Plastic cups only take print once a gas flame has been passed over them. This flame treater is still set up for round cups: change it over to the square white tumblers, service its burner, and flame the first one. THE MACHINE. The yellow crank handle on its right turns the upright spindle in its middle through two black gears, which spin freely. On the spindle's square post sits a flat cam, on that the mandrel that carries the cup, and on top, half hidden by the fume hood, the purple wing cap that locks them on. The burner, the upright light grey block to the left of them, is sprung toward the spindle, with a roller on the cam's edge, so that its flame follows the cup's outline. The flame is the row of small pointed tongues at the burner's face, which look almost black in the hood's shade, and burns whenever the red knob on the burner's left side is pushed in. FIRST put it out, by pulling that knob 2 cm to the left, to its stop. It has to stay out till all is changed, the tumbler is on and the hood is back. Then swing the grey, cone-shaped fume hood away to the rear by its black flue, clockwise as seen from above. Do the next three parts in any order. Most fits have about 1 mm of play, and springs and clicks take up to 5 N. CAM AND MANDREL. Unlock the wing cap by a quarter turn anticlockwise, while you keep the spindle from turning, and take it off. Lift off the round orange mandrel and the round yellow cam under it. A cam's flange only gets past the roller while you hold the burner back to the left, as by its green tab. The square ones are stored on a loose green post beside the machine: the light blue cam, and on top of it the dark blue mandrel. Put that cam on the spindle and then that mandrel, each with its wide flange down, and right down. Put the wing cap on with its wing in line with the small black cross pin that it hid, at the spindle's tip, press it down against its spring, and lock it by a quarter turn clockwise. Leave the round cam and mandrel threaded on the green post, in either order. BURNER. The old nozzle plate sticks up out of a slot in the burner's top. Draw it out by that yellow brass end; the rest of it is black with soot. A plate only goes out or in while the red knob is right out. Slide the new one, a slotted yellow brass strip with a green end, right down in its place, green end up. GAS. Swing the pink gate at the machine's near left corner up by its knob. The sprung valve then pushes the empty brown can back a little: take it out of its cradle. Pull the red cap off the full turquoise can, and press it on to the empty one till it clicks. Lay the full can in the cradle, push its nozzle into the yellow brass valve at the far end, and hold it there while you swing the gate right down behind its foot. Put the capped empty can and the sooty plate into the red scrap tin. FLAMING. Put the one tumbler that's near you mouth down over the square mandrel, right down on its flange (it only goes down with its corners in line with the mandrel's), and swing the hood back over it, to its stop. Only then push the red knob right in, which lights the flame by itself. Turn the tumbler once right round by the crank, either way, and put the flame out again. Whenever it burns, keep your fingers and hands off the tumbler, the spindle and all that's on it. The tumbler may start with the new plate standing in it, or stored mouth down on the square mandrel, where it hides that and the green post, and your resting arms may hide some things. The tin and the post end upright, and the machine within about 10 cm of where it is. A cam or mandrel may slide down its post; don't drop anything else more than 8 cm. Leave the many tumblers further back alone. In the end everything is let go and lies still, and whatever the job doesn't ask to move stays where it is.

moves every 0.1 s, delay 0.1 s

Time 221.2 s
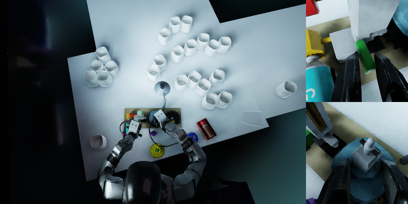C571 R505773319452566558577500564034e555737258 L481780312530557576594499465019e441752241

R501506500 L497500501
R501505500 L497500501
R501506501 L497500501
R501506501 L497501501
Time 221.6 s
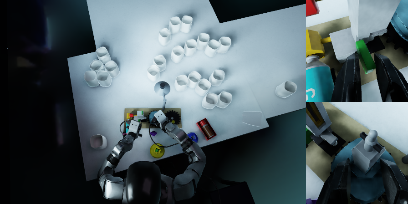C571 R505775319452566558577500564034e555737258 L481780312530557576594499465019e441752241

R500506501 L497500501
R500506500 L497500501
R501506500 L497501501
R500503500 L497500501
